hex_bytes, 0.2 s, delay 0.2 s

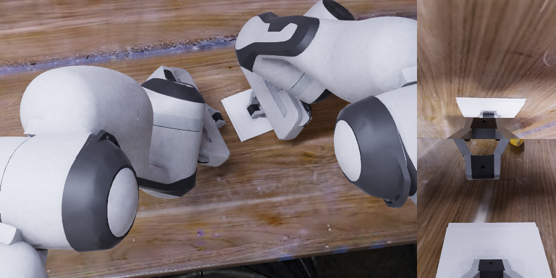R 90 1125 609, -46 87 -19, -40 0 92, 0. L 16 1091 570, 65 70 28, -40 1 91, 0. Camera 1142, 0 90 44, 100 0 0

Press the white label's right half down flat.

8557F9739800800800FFF7AF80177E80B80480F591
